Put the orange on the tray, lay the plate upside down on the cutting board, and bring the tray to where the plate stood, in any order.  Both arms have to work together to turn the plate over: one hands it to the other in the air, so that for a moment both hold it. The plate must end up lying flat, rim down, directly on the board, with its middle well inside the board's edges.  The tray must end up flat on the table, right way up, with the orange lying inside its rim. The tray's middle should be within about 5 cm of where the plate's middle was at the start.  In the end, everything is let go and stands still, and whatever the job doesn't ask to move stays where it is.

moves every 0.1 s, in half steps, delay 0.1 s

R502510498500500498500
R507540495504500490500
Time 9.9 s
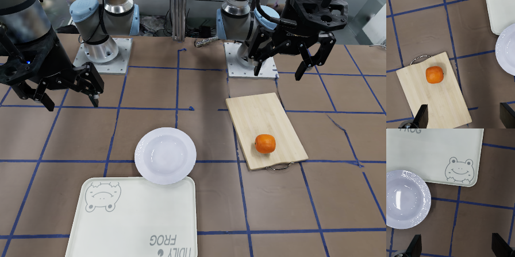C560 R443596313500600494401499483088 L555584331503600491401504513088

R514586490510502479500
R523638486514502466500
R531684487519504450500
R536718490521506439500
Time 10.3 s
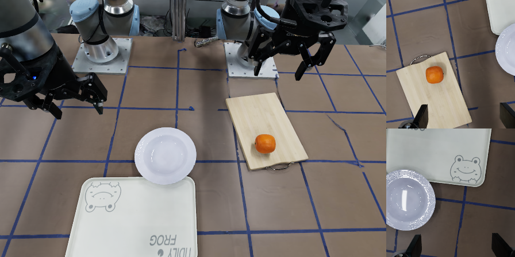C560 R445605312507600497402507484088 L555584331503600491401504513088

R540736501521510426500
R543738511518514420500
R543726521514518415500
R541704531511522413500
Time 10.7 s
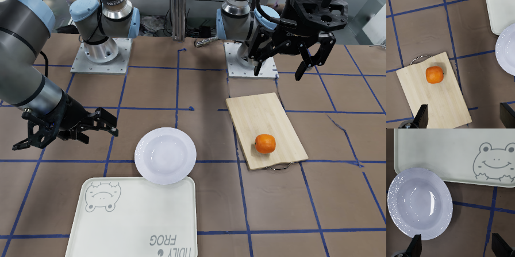C560 R449632312535594505407535489088 L555584331503600491401504513088

R538672539506524416500
R531638542501526421500
R526606541498526429500
R519574534496524440500
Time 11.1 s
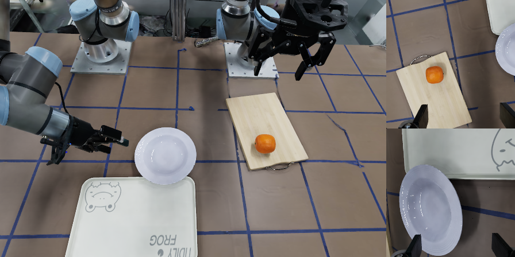C560 R454655316565576503424566498088 L555584331503600491401504513088

R512548526497518457500
R507528517497512471500
R504516511499508484500
R501508504499504492500
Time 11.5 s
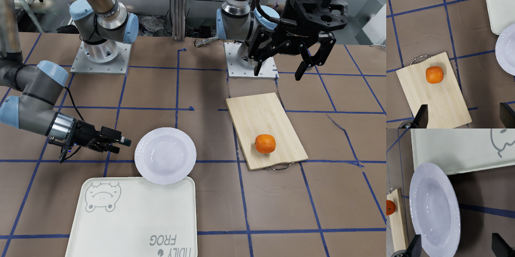C560 R456662319579561496439579503088 L555584331503600491401504513088

R502504502
hold
L505516495
L520558479502498500500
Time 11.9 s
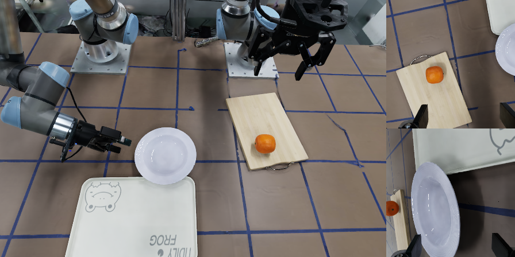C560 R456663320581559495441581504088 L555584331503600491401504513088

L543620463504494501500
L569690451508490503500
L593750453510486504500
L579710465508490503500
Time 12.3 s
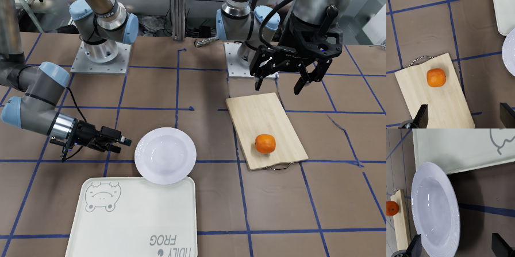C560 R456663320581559495441581504088 L559596327503600493401503511088

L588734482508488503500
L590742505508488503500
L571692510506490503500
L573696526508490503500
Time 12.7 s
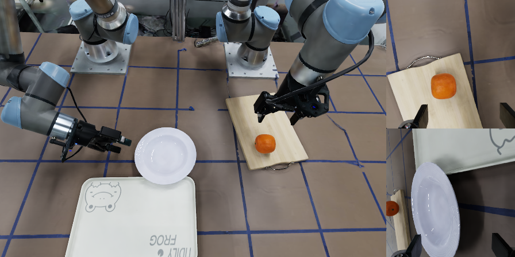C560 R456663320581559495441581504088 L570624324502600496400502506088

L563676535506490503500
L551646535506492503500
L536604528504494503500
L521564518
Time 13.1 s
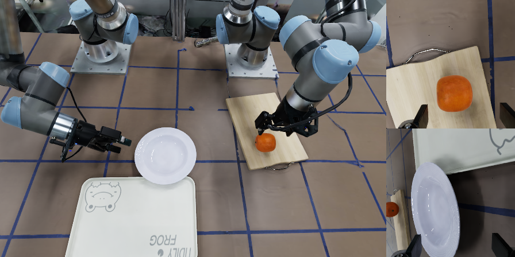C560 R456663320581559495441581504088 L577646327500600499400500502088

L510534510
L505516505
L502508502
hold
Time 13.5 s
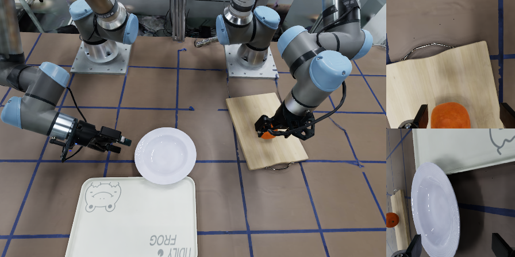C560 R456663320581559495441581504088 L579651329500600500400500501088

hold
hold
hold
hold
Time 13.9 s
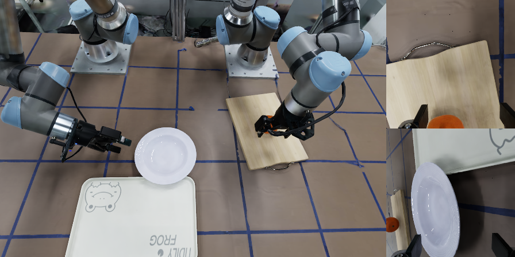C560 R456663320581559495441581504088 L579652329500600500400500501088

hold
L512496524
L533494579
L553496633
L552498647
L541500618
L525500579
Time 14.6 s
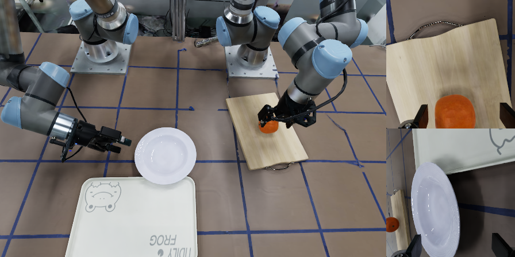C560 R456663320581559495441581504088 L584652341500600500400500501088

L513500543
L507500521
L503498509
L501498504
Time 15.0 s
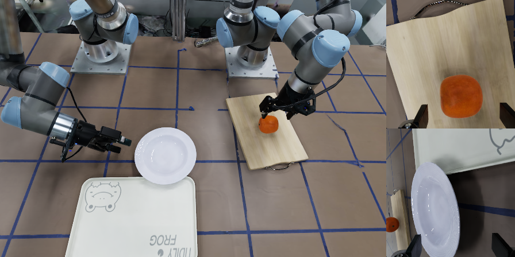C560 R456663320581559495441581504088 L586652349500600500400500501088

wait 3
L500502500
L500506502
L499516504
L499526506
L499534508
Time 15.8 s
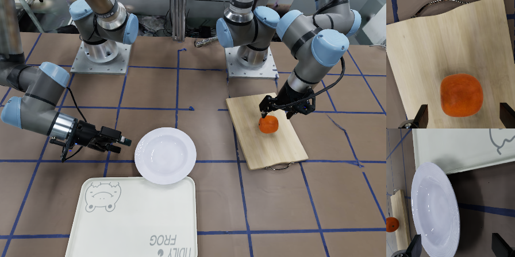C560 R456663320581559495441581504088 L586652349500600500400500501088

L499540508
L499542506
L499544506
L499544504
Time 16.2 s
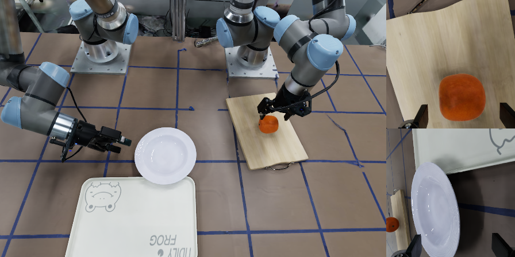C560 R456663320581559495441581504088 L586657350500600499400500501088

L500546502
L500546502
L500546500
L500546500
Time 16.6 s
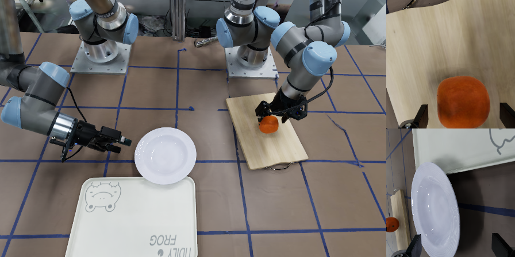C560 R456663320581559495441581504088 L586662350500600499400500501088

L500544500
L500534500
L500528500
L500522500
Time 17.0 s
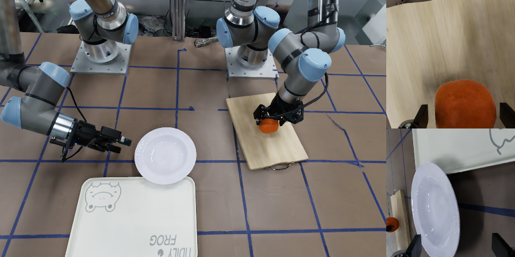C560 R456663320581559495441581504088 L586667350500600499400500501088

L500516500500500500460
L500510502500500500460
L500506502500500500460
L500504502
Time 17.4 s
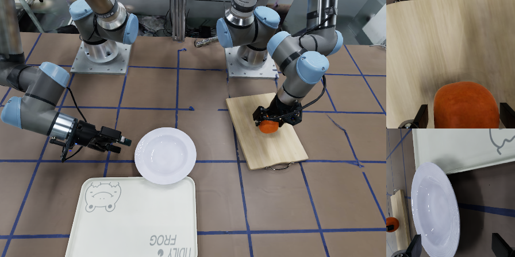C560 R456663320581559495441581504088 L586669350500600499400500501082

L500502500500500500460
L500502500500500500460
L500498500500500500460
L500494500500500500460
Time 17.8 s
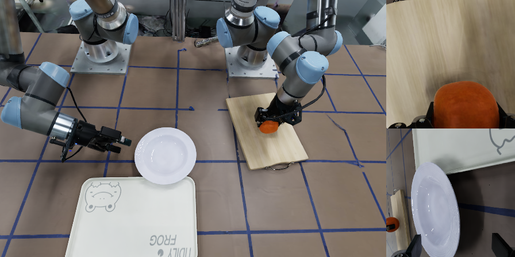C560 R456663320581559495441581504088 L586669350500600499400500501068

L500482500
L500472500
L500464500
L500458498
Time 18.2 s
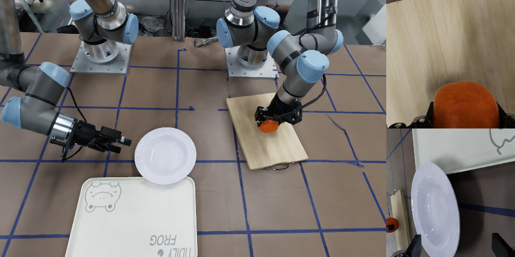C560 R456663320581559495441581504088 L586668351500600499400500501068

L500456498
L500454498
L500460498
L500466498
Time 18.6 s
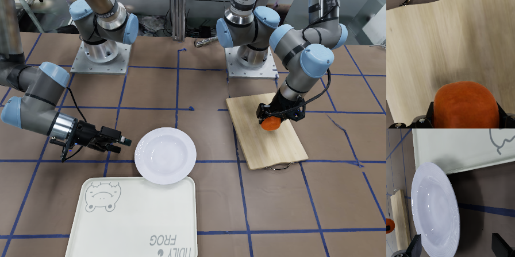C560 R456663320581559495441581504088 L586663351500600499400500501068

L500476498
L500484498
L500490498
L500492498
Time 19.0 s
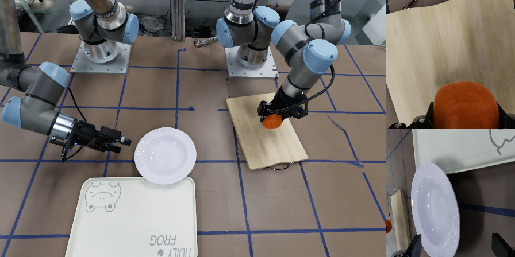C560 R456663320581559495441581504088 L586660351500600499400500501068

L500496498
hold
hold
hold
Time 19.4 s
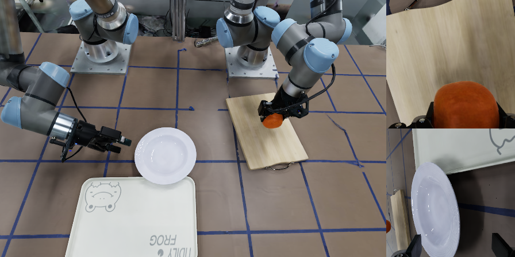C560 R456663320581559495441581504088 L586659351500600499400500501068

hold
L499498492
L496494475500504500490
L490488450500510500490
L480482417502516500490
L467476383502522500490
L452470350502528500490
